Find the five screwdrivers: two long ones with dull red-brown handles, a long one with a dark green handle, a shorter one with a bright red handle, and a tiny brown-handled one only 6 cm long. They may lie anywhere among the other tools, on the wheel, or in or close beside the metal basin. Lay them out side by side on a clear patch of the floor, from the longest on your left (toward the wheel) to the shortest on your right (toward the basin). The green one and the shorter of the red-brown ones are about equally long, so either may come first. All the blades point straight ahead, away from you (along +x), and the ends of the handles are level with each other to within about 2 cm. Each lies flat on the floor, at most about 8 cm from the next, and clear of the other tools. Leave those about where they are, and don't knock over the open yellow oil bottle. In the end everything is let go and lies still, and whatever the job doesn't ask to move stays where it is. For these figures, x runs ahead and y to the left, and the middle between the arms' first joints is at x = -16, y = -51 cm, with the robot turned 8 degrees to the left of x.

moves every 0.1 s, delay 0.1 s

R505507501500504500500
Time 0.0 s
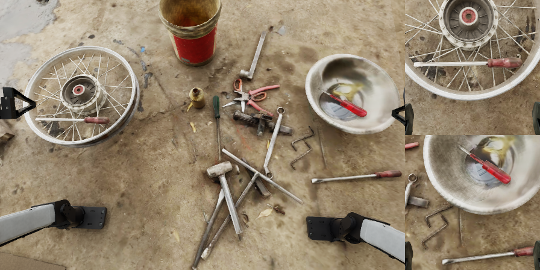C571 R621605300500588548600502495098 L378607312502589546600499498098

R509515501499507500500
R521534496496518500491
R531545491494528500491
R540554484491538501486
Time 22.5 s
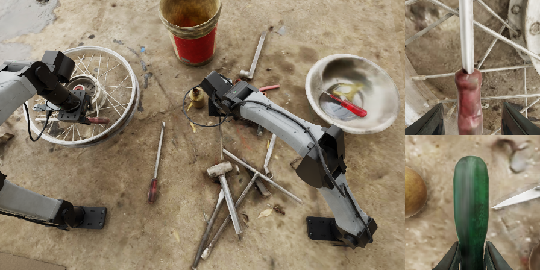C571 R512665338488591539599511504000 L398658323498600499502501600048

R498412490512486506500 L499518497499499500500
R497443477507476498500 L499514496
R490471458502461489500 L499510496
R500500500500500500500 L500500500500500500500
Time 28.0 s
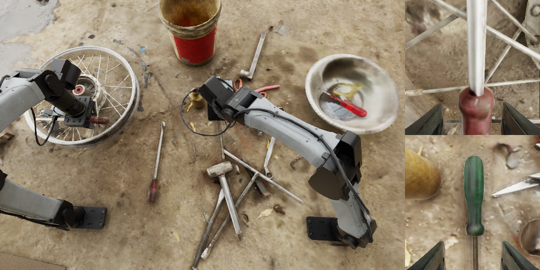C571 R512664332492590543600506508046 L397663321497600497502503600048

hold
R500504503 L500500500500500500460
R499507505 L500499500500500500460
R499515510500499499500 L500500500500500500472
R498523514 L500500500500500501477
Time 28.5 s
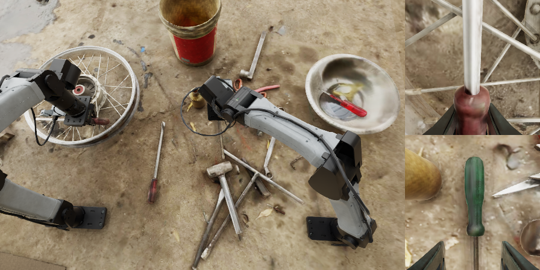C571 R512664333491590544600506508046 L398663321498600497502503600023

R498532517 L499491495498500501477
R498543516498498498500 L498483491496500501477
R498551513497498496500 L499465492497500501490
R497553511496498496500 L501451492498501501490
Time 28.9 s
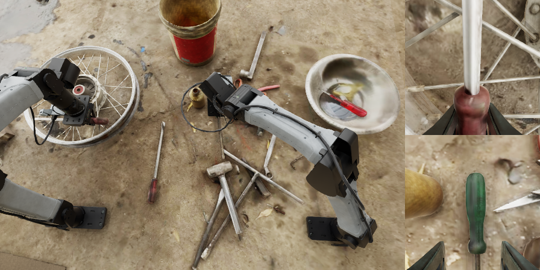C571 R512667338490588546599508507046 L398660321498600496502504600023

R497547510497498497500 L514456485499509501490
R497541509497498497500 L526468475500517501490
R499534507497498497500 L548482458499531502490
R499531505497498497500 L562487450500541502490
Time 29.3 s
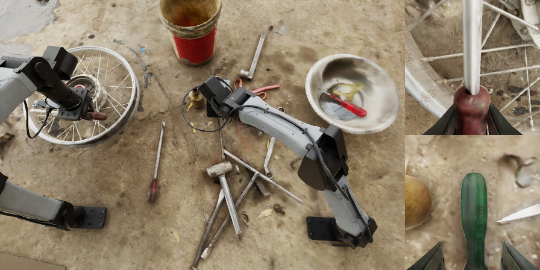C571 R511674341491589545600507507046 L406650319498600498515503599023

R500529501497498497500 L570490446501549502490
R501527499497498497500 L571492448501552502490
R501527499497498497500 L565494446502553502490
R502527498496498497500 L561494444503553502490
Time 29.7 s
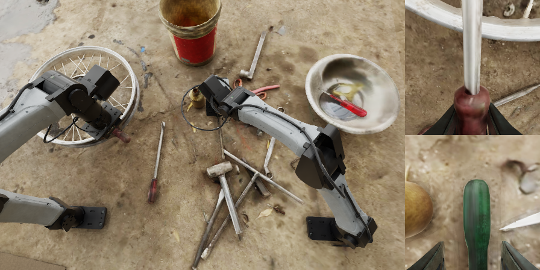C571 R510675342490588546599507507046 L432649301497600499565503576023

R502528497496498496500 L556495438504553501490
R503528497496498496500 L553495436506553500490
R503526498496499496500 L550509437507551498490
R502517498497499498500 L549521440508549495490
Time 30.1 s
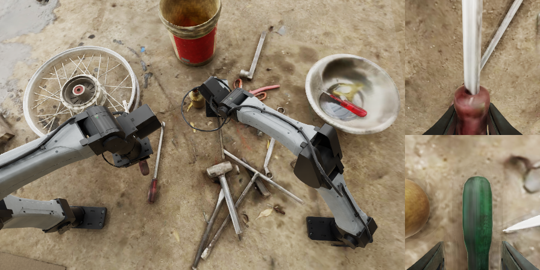C571 R511680341492590543600505508046 L452651279497600501596503527023

R501506500 L540540453507540495490
R500498501 L536551465507532495490
R500497501 L524556484506520496490
R500497501 L515558496505512497490
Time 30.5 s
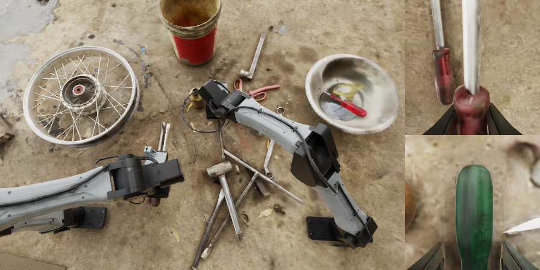C571 R511682341492590542599505509046 L461666262499600503599502489023

R500498501 L507544504505506497490
R500498500 L505532505504504497490
R500498500 L505518506504502497490
R500498500 L504510506504502498490
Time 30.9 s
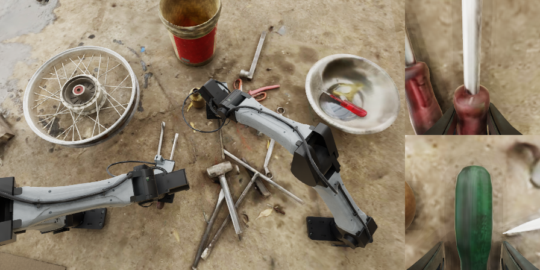C571 R511682341492590542599505509046 L461679262498600503599502485023

R500498500 L501509505504501499490
R500498500 L498511504503501500490
L496510504503501501490
L496507504503501501490
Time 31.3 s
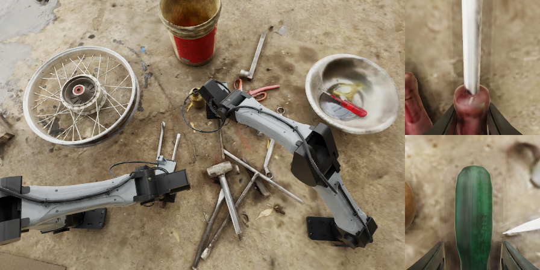C571 R511682341492590542599505509046 L461681262499600504599502485023

L498503504503501500490
L498501504503501500490
L497501504503501500490
L497501504
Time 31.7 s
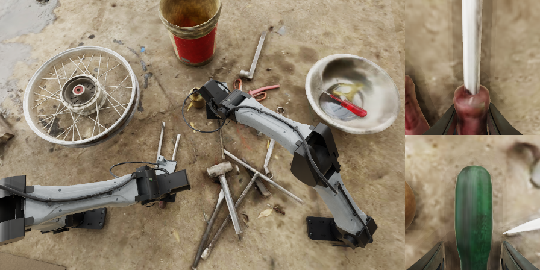C571 R511682341492590542599505509046 L462682262499600504599502485023

L497501503
L498500503
L498500503
L498500503
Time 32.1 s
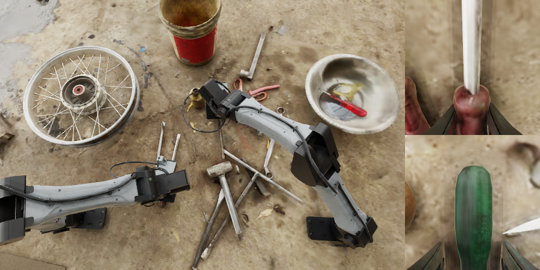C571 R511682341492590542599505509046 L461682262500600505599501485023

L498500503
L498500503
L498500502
L498500502
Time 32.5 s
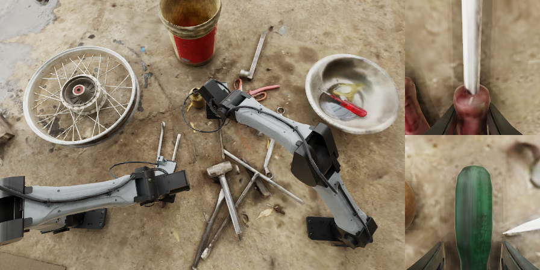C571 R511682341492590542599505509046 L461682262500600506599501484023

L498501501
hold
hold
R500499500500500500460 L498500501500500501514
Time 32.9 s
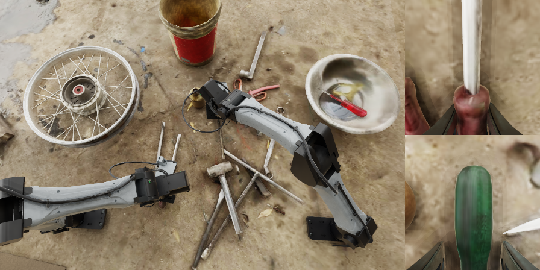C571 R511682341492590542599505509046 L461682262500600506599501484023

R500498500500500500460 L498500501500500501513
R500499500500500500474 L493492499499500503512
R499499500500500500478 L492482494496500504500
R501491499500500499478 L489458495496499504500
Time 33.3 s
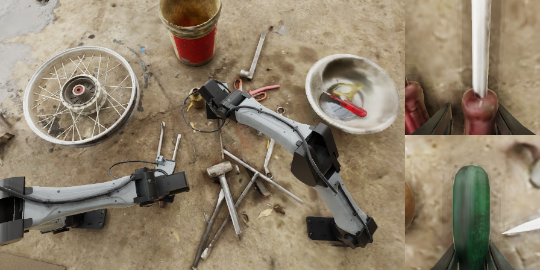C571 R511682341492590542599505509023 L459682263497600509598505483035

R502484498500500499478 L490435496495498503500
R503461500502500502490 L482417508495492500500
R502439501505500504490 L470412517495486500500
R500417503509500507490 L446428529494477500500
